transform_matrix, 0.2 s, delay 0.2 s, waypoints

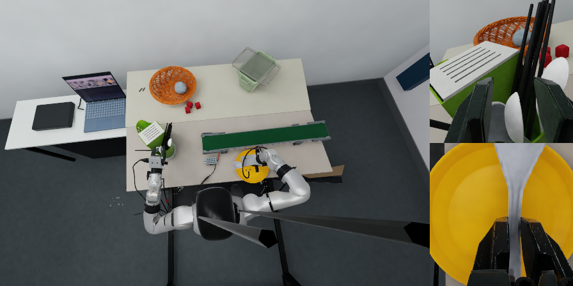R 208 -202 73, 3 26 -97, 100 4 4, 9. L 315 243 185, 99 -12 -9, -13 -97 -20, 33. Camera 53 -4 987, 30 -2 -95, -12 -99 -1
right matrix: -0.048 0.998 0.028 0.208 0.966 0.039 0.256 -0.202 0.254 0.039 -0.966 0.073; gripper: 0.009
left matrix: 0.061 -0.134 0.989 0.315 -0.207 -0.971 -0.118 0.243 0.976 -0.198 -0.087 0.185; gripper: 0.033

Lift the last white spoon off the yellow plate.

right matrix: -0.046 0.997 0.054 0.218 0.939 0.025 0.343 -0.175 0.340 0.067 -0.938 0.086; gripper: 0.000
left matrix: 0.042 -0.140 0.989 0.304 -0.194 -0.972 -0.130 0.240 0.980 -0.187 -0.068 0.194; gripper: 0.034
